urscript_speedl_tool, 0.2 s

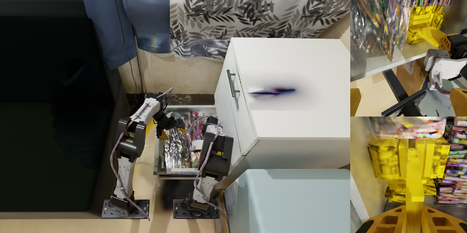R 208 976 404, 16 99 -2, -1 2 100, 12. L 15 879 455, 55 78 -31, 83 -54 13, 90. Camera 1299, 2 84 54, 100 -2 0

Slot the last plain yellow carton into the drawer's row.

speedl(in_tool([-0.003, -0.003, 0.024, 0.00, 0.00, 0.00]), a=5) # right
rq_move(255) # right
speedl(in_tool([0.000, 0.000, 0.000, 0.00, 0.00, 0.00]), a=5) # left
rq_move(10) # left
